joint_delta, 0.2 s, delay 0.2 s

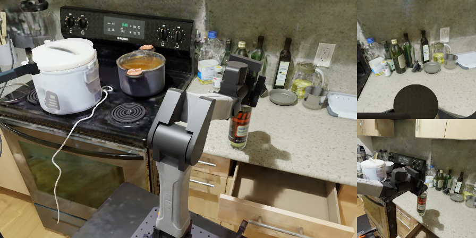R joints 1 94 67 18 -2 6, 518 17 706, 98 5 -17, 3 -99 -11, 72. Camera -316 -201 1189, 71 40 -58, 49 -87 0

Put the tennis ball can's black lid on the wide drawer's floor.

R467378418391460479496
